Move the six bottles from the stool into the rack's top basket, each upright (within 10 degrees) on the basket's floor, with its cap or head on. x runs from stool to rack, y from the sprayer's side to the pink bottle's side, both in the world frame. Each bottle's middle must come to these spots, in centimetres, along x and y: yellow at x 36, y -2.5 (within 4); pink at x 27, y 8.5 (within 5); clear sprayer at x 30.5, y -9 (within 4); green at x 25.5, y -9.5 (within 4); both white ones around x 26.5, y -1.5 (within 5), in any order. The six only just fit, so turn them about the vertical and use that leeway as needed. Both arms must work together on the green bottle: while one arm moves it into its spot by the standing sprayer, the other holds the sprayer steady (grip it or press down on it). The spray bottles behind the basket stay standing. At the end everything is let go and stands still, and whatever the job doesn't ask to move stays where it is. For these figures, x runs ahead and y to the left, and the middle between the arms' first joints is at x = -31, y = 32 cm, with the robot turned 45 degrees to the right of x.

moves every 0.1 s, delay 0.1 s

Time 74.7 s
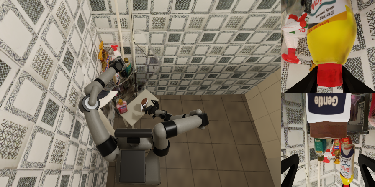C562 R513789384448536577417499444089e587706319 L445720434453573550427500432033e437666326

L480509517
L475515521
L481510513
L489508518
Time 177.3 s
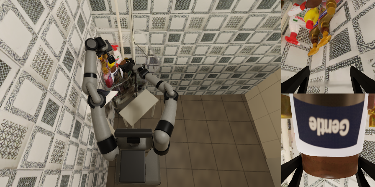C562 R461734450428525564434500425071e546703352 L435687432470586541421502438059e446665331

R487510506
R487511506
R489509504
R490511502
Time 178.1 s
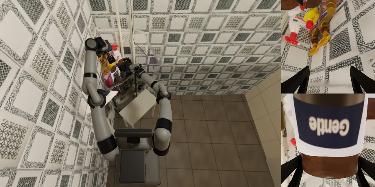C562 R455740456428525564434500425071e536710356 L435687432470586541421502438059e446665331

R495516499
R495514499
R496513498
R497513498
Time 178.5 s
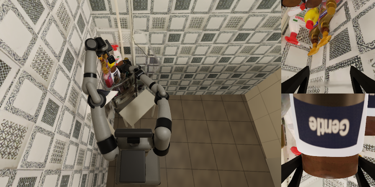C562 R454746457428526564433500425071e534713356 L435687432470586541421502438059e446665331

R498512498
R498512498
R497509497
R497509497
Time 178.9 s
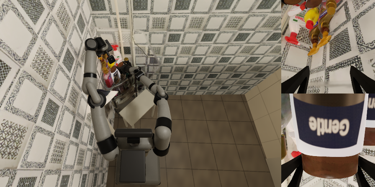C562 R454750457428525564433499425071e533715357 L435687432470586541421502438059e446665331

R498509498
R498510498
R498509497
R497508497
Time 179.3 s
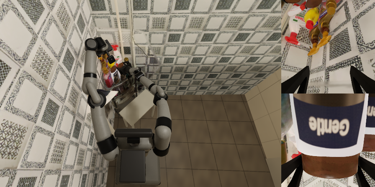C562 R454752457428525564433499425071e532716357 L435687432470586541421502438059e446665331

R497508497
R497509497
R498508497
R497508497
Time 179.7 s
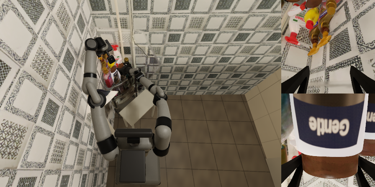C562 R454754457428525564433499425071e532717357 L435687432470586541421502438059e446665331

R497508497
R497508497
R498508497
R497508497
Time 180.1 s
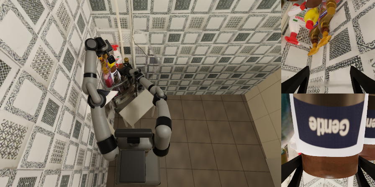C562 R454756457428525564433499425071e531718357 L435687432470586541421502438059e446665331

R497508497
R497507497
R498507497
R498507497
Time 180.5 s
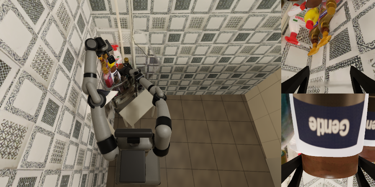C562 R453756457428525564433500425071e531719357 L435687432470586541421502438059e446665331

R498507497
R499507497
R499506497
R499505497
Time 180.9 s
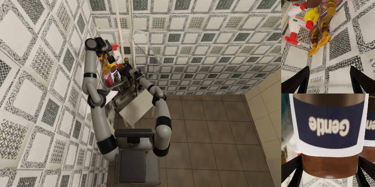C562 R453756457427524564434500425071e531719357 L435687432470586541421502438059e446665331

R500504498
R501504499
R500504499
R500503499
R500503499
R500503499
R500502499
R500502499
R500502499
R500502499
R501503500
R500502500500500499514
R500502499499500500513
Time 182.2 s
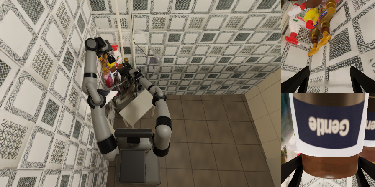C562 R453756457427524564434500425072e531719357 L435687432470586541421502438059e446665331

R500502499499500500512
R501496502
R501494502
R501495502
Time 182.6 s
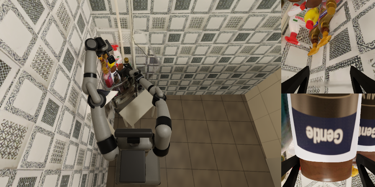C562 R453758456427526563434499424083e532719357 L435687432470586541421502438059e446665331

R500496501
R507490494
R515484487
R529477481
R541474480
